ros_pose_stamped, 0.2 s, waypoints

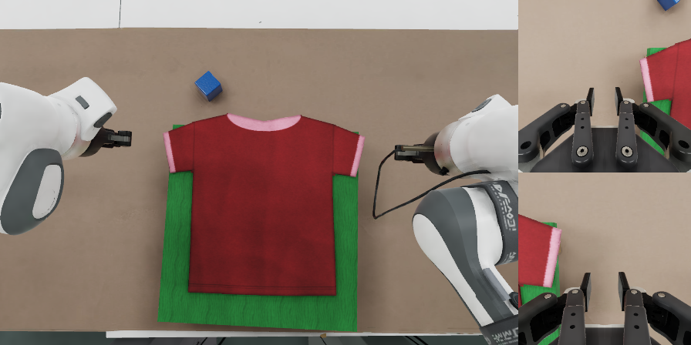R 549 -314 194, 14 0 -99, -4 -100 0, 32. L 581 294 196, 14 1 -99, -7 -100 -2, 32. Camera 431 -11 863, 12 1 -99, 0 -100 -1
right_pose: {position: {x: 0.5493, y: -0.3140, z: 0.1945}, orientation: {x: 0.997, y: -0.018, z: 0.072, w: 0.001}}
right_gripper: {position: 0.0317}
left_pose: {position: {x: 0.5812, y: 0.2942, z: 0.1964}, orientation: {x: -0.997, y: 0.033, z: -0.068, w: 0.006}}
left_gripper: {position: 0.0321}

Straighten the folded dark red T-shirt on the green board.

right_pose: {position: {x: 0.5413, y: -0.3200, z: 0.1993}, orientation: {x: 0.997, y: -0.023, z: 0.069, w: 0.002}}
right_gripper: {position: 0.0324}
left_pose: {position: {x: 0.5727, y: 0.2915, z: 0.1969}, orientation: {x: -0.997, y: 0.023, z: -0.072, w: 0.000}}
left_gripper: {position: 0.0326}
